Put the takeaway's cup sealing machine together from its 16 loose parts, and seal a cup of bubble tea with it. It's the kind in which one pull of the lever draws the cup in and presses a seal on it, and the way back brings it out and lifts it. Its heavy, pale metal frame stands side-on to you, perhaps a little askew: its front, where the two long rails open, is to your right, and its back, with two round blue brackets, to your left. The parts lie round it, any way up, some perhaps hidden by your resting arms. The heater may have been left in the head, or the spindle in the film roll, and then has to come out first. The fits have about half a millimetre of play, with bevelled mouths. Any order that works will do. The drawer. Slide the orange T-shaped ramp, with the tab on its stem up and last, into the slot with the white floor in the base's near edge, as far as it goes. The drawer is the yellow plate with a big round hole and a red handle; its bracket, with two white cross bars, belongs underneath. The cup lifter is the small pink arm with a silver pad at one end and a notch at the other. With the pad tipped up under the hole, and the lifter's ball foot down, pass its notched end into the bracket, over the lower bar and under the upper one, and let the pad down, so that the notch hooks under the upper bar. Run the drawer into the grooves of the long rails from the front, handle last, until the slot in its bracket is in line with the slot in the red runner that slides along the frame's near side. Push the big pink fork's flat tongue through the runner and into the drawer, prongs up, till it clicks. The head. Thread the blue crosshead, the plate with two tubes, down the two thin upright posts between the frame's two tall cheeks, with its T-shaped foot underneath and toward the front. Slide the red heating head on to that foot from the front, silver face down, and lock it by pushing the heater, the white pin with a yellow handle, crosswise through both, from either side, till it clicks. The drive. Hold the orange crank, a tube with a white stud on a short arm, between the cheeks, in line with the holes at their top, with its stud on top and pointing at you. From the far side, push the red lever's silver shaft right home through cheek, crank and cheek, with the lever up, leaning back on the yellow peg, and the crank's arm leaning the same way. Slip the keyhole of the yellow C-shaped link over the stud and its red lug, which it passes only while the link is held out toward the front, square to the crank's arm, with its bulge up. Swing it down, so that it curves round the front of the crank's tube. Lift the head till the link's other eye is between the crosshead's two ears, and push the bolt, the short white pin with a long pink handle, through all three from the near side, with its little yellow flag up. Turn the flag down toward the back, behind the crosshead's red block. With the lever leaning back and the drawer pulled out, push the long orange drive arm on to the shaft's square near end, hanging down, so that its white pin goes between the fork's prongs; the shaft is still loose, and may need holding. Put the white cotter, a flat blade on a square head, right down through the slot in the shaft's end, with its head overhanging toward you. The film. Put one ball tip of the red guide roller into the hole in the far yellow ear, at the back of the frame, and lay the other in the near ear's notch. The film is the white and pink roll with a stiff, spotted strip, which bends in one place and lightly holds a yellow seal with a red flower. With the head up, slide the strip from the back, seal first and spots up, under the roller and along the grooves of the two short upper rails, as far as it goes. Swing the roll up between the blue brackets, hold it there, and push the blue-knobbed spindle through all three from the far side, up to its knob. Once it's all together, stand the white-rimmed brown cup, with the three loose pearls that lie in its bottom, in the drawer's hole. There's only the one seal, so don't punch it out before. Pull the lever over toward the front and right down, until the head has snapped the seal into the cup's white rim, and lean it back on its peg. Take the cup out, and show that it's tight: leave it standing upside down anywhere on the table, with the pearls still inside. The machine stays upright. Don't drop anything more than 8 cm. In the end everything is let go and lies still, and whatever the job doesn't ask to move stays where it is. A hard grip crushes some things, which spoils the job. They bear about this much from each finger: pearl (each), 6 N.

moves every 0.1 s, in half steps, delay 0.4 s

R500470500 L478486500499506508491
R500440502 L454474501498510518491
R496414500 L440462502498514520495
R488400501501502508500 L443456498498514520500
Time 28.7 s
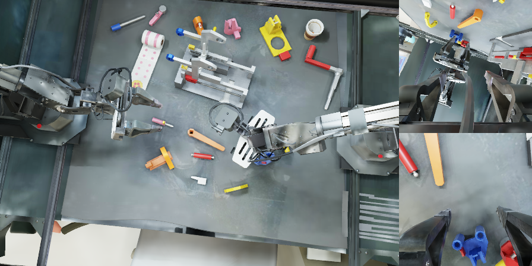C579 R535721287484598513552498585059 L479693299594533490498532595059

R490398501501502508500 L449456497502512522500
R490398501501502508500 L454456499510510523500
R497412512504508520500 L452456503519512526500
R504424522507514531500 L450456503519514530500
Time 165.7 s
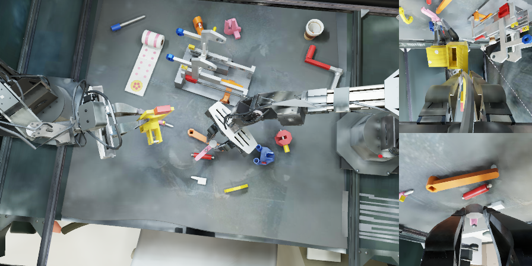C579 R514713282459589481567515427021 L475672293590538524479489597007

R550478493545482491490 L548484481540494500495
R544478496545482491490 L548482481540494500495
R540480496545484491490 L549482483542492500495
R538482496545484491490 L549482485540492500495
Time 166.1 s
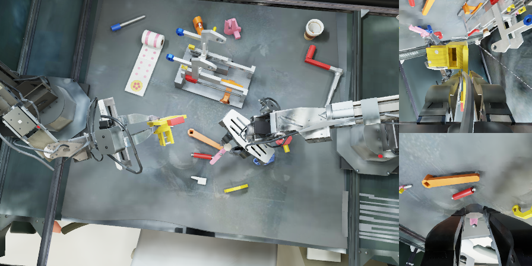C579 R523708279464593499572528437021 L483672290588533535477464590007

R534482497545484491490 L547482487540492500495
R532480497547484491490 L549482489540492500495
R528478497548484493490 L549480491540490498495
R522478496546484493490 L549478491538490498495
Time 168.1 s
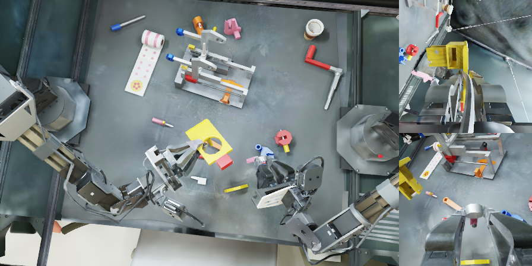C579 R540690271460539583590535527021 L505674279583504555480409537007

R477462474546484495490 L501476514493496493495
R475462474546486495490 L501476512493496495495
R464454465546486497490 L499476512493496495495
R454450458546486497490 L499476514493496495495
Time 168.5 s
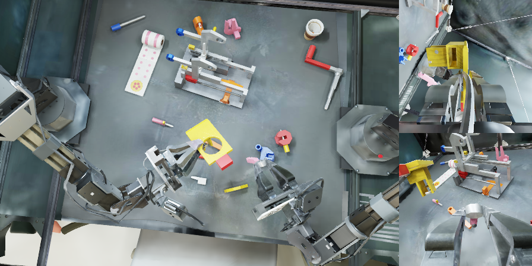C579 R538685268454519587588522542021 L505674279583504555480409537007

R440448466536488498490 L499476512493496495495
R434452479524492500490 L499476512493496495495
R441462490514496503490 L499476512493496495495
R451476517508500503490 L499476512493496495495
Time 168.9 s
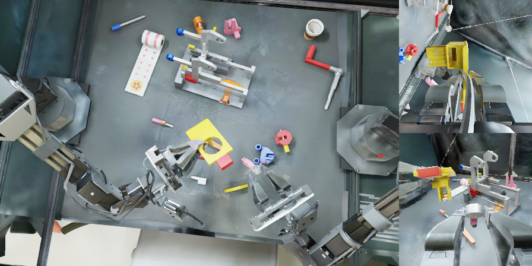C579 R532678264447498584584505554021 L505674279583504555480409537007

R465484532506500503490 L499476512493496495495
R472488537 L499476512493496495495
R477490532 L499476512493496493495
R485490528 L499476512493496493495
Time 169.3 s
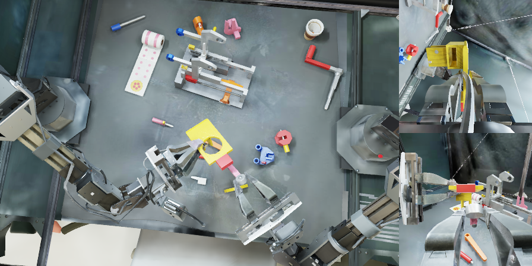C579 R523672261443491581582499558021 L505674279583504555480409537007

R488490523 L501474512493496495495
R490490521 L501476512493496495495
R492488521 L499476512493496495495
R492488523 L499476510493496495495
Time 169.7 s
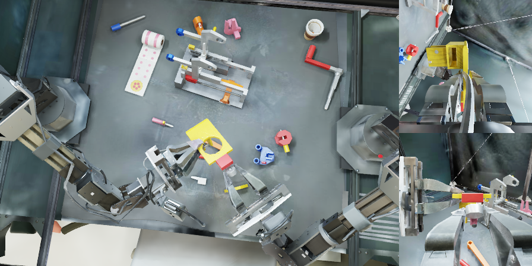C579 R519671265443490581582499558021 L505674279583504555480409537007

R492486525 L499476510493496495495
R492484525 L499474510493496493495
R496482522 L501476508493498495495
R498484520 L501478506493498495495
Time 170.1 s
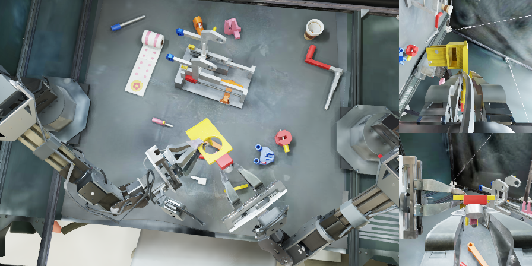C579 R517672267442490581581498558021 L505674279583504556480409537007

R498484520 L501478506493498495495
R498484520 L501476506493498495495
R498484520 L501478506493498495495
R500484518 L501478506493498495495
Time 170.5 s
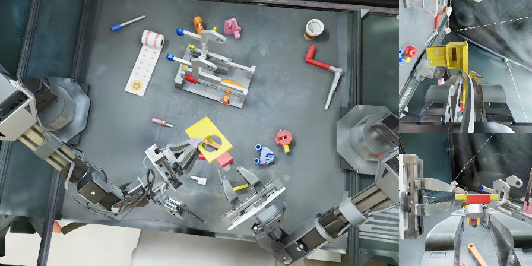C579 R516672267442490581581498559021 L505673280583504556479409537007

R500484518 L501478506493498495495
R500486518 L503478506493500495495
R500486516 L500478504493500495495
R500486516 L500480504493500495495
R499486514 L500480504493500495495
R499486514 L500478502496500496495
R498490518 L500480502
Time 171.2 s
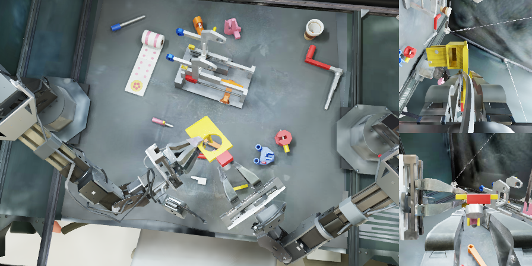C579 R516672268442490581581498558021 L505673281582503557478410537007

R496494522503504506490 L500480502496500496495
R496494524503504506490 L500480502496500496495
R493496527503504506490 L498480502496500496495
R491500529503504506490 L498480500496500496495
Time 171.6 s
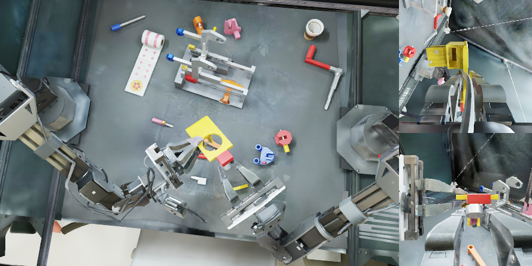C579 R516671268442490581581498558021 L505673281582503557478410537007

R493500529505504506490 L498480500496500496495
R491504531505504506490 L500480498496502496495
R489508533505504506490 L500480496496502496495
R491508533504506504490 L500482496496502496495
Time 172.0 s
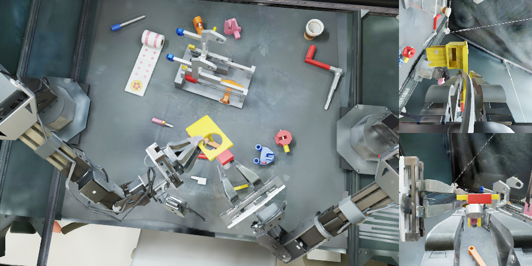C579 R516671269442489580581500559021 L505673281582503558477410537007

R493508529504504504490 L498482496496502496495
R494508523507502505490 L498482496
R494508523506504503490 L498482498
R494510523504504504490 L498482496
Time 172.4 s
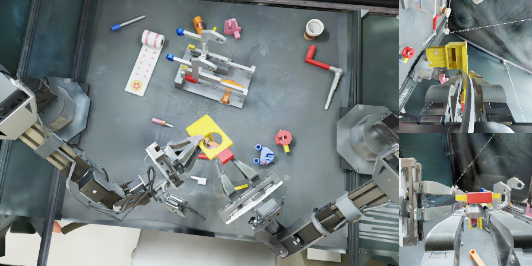C579 R515672271442487581581501558021 L505673281582503558477410537007

R494508523504504504490 L498482498
R494508521504502504490 L498482498
R496506517 L498484498
R499502512 L498482498494500497495
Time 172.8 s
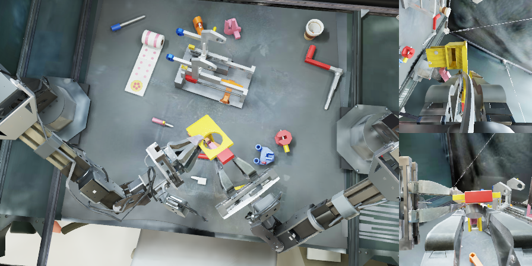C579 R514673273443485581581502558021 L505673281582503557477410537007

R500506504 L496482500496500496495
R500504502 L496482500
R500506500 L496482500
R502504500 L496482500
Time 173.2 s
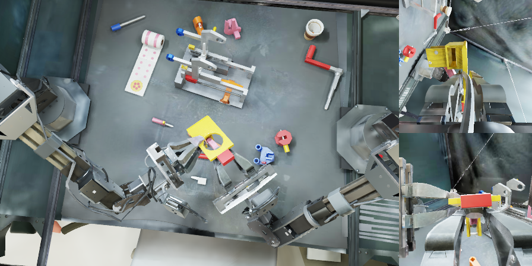C579 R513673276444483581582503557021 L506673281582503557478410537007

R502504500 L496482500
R500506500 L496482500
R502508500 L498486502
R502506502 L498490500
R502508502 L500492502
R502508502 L500494500
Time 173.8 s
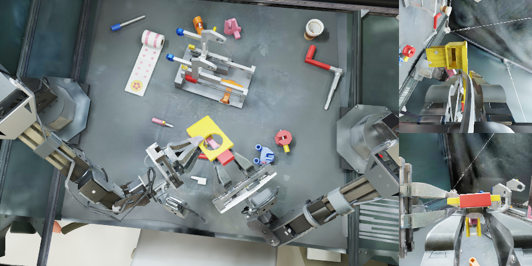C579 R513673276444483581582503557021 L505672281582503557478410538007

R502508502 L500496500
R502508502 L500494500
R502508502 L498494500
R502506502 L500496500
R502506502 L500494500
R502506502 L500496500
R502506502 L500494500
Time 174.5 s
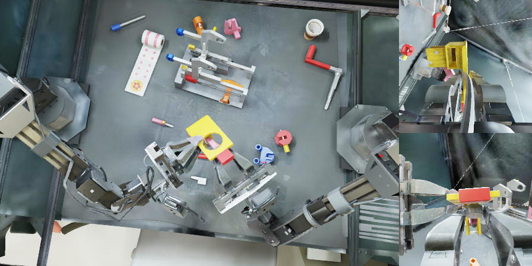C579 R513673276444482581582503558021 L505672281582503557477411538007

R502504502 L500496500
R502504502 L500494500
R502504502 L500494500
R502504502 L500496500
R502504502 L500496500
R502504502 L500496500
R502506502 L500496500
L500496500
L500494498
L500496500
R502502498 L500496500
R502506496498500496490 L500494500
R504506496497498494490 L500494500
R503506494495496492490 L500494500
R501502494497498494490
R502496496
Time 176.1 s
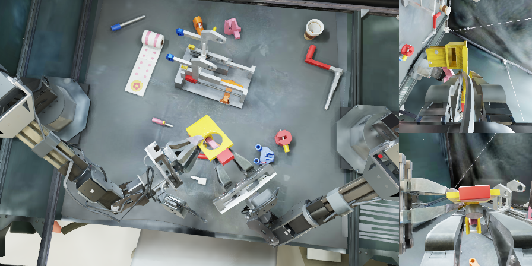C579 R513674276444482581582503558021 L505671281582503557477411539007

R504496498
R502496496
R502498496
R502496496
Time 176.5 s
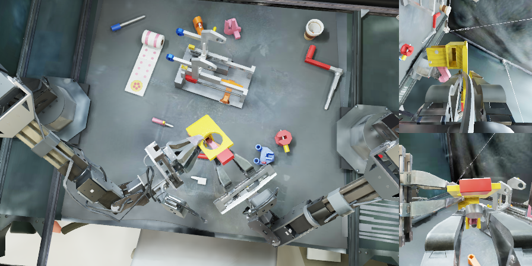C579 R513675275443484580581501558021 L505671281582503557477411539007

R504496498
R502496496
R502496496
R502498496
R502496498
R502496498
R502496498
R502496498
R502496496
R502498498
R502496498
R502496496
R502498498
R502496496
R502496498
R502496498
R502496498
R502496498
R502498498
R500496500496498498507
R496496502494498497500
R494496505494498497500
R495496507494496497500
R495500507
R495496509 L498506502
R495496507 L500508502
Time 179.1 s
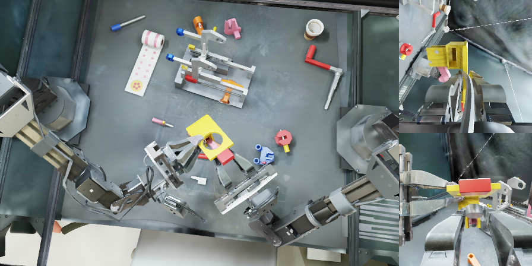C579 R513675275442486580581500559021 L505671281582503557477411539007

R495498509 L500508502
R493502509 L500508500
R493504509 L500508500
R493506509 L500508502
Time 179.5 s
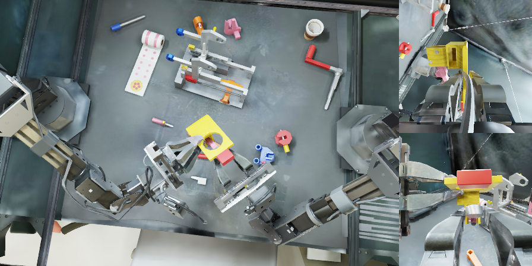C579 R513677276441489580580499560022 L505670281583502556476411539007

R493508509 L500508500
R493508509 L500508500
R495504509 L500508500
R495502507 L500506500
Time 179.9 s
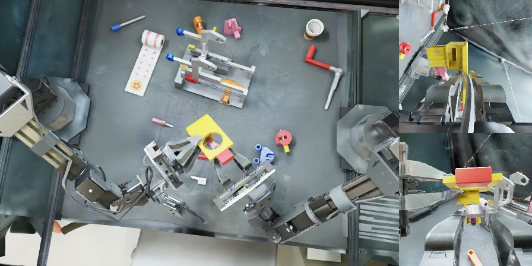C579 R512677277441489580580500560022 L505670281582502556476411539007

R495502507 L500506500
R495502507 L502506498
R495502507 L502506500
R494502505 L502506500
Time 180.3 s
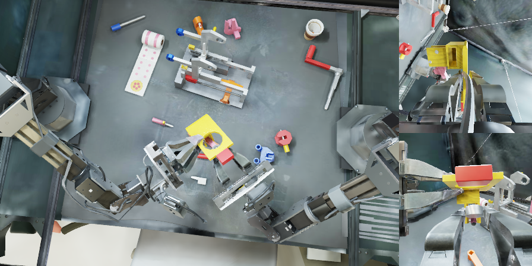C579 R512678277440489580580500560022 L505670281582503557476411539007

R496500504 L502506500
R496500504 L500506500
R496500504 L502506500
R496500504 L502506500
R496500504 L502506500
R496500502 L502506500
R496500502 L502506500
R496498504 L500506500
R496498504 L500506500
R496498504 L500506500
R496498502 L500506500
R498498504
R498498502 L500504500
L500506500
R498496502
L500504500
L500506500
hold
R500500500507500505500
R500502500513502509500
R502506498517502512500
R502504498519502512500
R504502498519500512500
R504500498517500510500
R506498497515500511500
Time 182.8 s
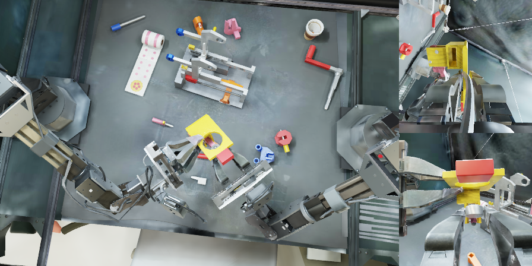C579 R512679277442482579580500559022 L505670281582503557476411539007

R506498495515500511500
R506498495515500511500
R506500495515500511500
R504500496515500511500
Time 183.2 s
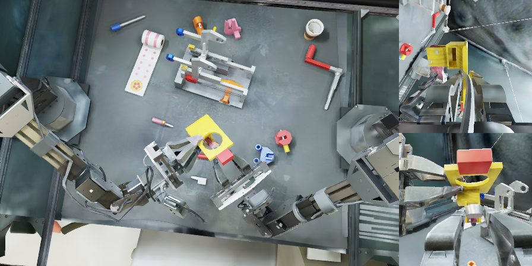C579 R512680277443471577580499559022 L505671281582503557477411539007

R504500498515502511500
R504500498509502507500
R504496500
R502496502
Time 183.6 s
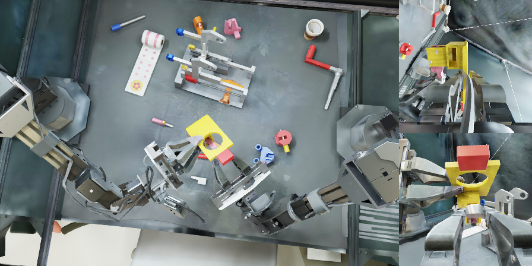C579 R513681276445460573580499560022 L505671281582503557477411539007

R502494502
R502494500
R502494500
R502494500
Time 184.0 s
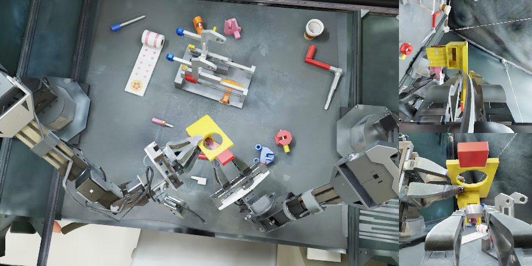C579 R513681276446456572581499559022 L505671281582503557477411539007

R502494500
R502496500
R502496500
R502496500
R502496500
R502496500
hold
R502498500500500500520
R502498500500500500520
R500496498500500500512
R499498494
R499498492
R499498490
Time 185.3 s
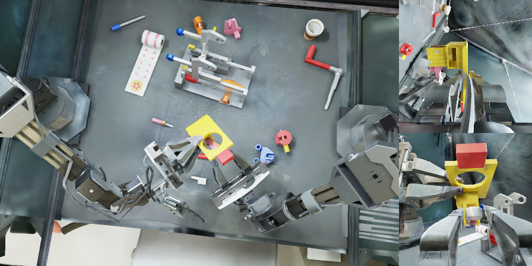C579 R513681277448456573581499558039 L505671281582503557477411539007

R499498492
R504504483
R510508475
R513510471
R507508471
R507508469500494500500
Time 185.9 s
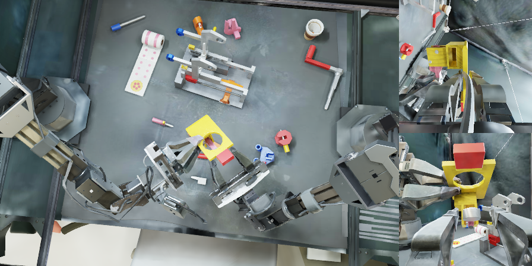C579 R513681278448456573582499557040 L505671281582503557477411539007

R507508471500494500500
R507508469500494500500
R509508469498494500500
R509508469498494500500
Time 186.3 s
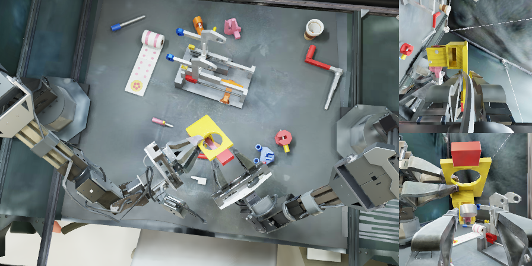C579 R515682276449455574583499556040 L505671281582503557477411539007

R507506471498494500500
R504504476500494500500
R502504480500494500500
R500504482500494500500
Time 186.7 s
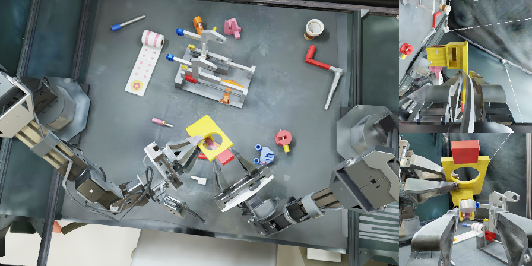C579 R516683274449455574583499556040 L505671281582503557477411539007

R500502482500494500500
R500502482500494500500
R500502482498494500500
R500500482498494500500
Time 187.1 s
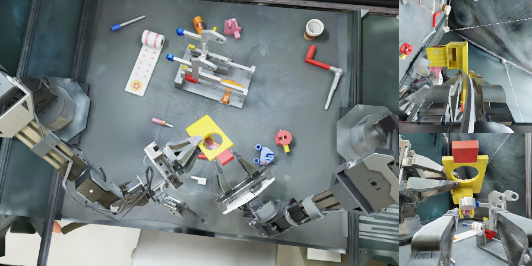C579 R517684274449455574583499556040 L505671281582503557477411539007

R500500482498494500500
R500502482500494500500
R500502482500494500500
R500500484
R499502486
R499500486
R499500486
R499500488
R499500488
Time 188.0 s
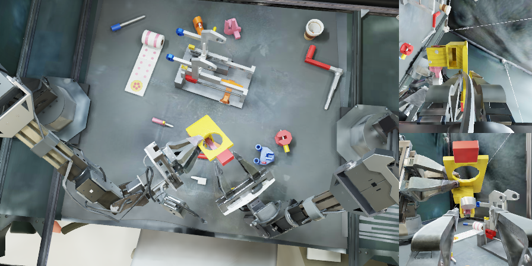C579 R517684273449455573582499557040 L505671281582503557477411539007

R499502490
R499502492
R499502492
R499500492
R499500492
R501502492
R499500494
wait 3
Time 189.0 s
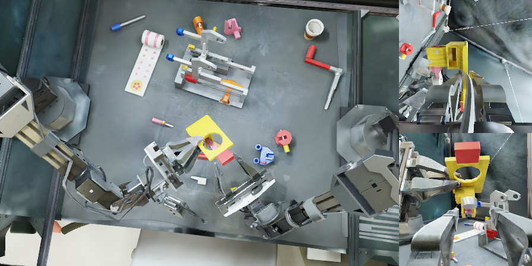C579 R517684272448455573582499558040 L505671281582503557477411539007

R509502489487498489500 L505512510511498507495
R520506482474498481500 L510524521523496514495
R526498479470498477500 L530534539526488516495
R526492483470498479500 L546536558523482514495
R520492496476500482500 L548526555517482508495
